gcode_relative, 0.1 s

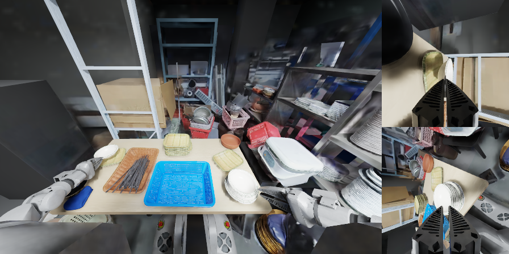R 132 -304 167, 64 39 -66, -57 -34 -75, 16. L 379 646 96, 92 17 -36, 35 7 93, 2. Base. Camera -114 24 683, 84 0 -55, 0 -100 0

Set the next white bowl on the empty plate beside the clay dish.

T1 G91 G1 X-1.9 Y-2.1 Z-0.6 A0.0 B0.0 C0.0 S17.5
T2 G91 G1 X0.2 Y0.0 Z0.3 A0.0 B0.0 C0.0 S0.0
